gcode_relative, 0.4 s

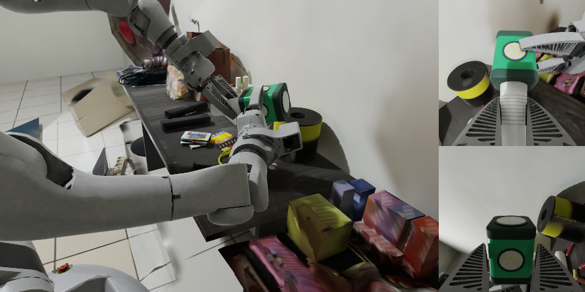R 636 -159 222, 80 59 6, 22 -20 -96, 95. L 620 -71 194, 39 -62 -69, -89 -45 -10, 49. Camera 70 -648 514, 57 67 -48, 76 -65 0

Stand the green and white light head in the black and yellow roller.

T1 G91 G1 X3.0 Y14.8 Z65.7 A-14.0 B-7.6 C3.6 S53.8
T2 G91 G1 X5.2 Y4.6 Z43.6 A-14.1 B-7.6 C3.5 S4.1
